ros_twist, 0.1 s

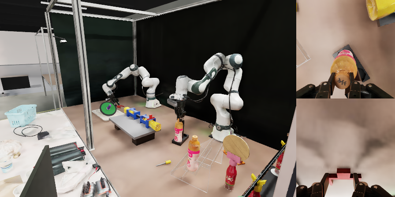R 363 -809 23, -24 67 -71, -94 -35 -1, 48. L 355 352 213, 1 0 -100, -22 -98 0, 30. Camera 1284 1222 755, -56 -78 -28, -82 58 0

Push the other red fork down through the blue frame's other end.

right_twist: {linear: {x: 0.000, y: 0.000, z: 0.000}, angular: {x: 0.00, y: 0.00, z: 0.00}}
right_gripper: {position: 0.048}
left_twist: {linear: {x: 0.000, y: 0.000, z: 0.000}, angular: {x: 0.00, y: 0.00, z: 0.00}}
left_gripper: {position: 0.000}
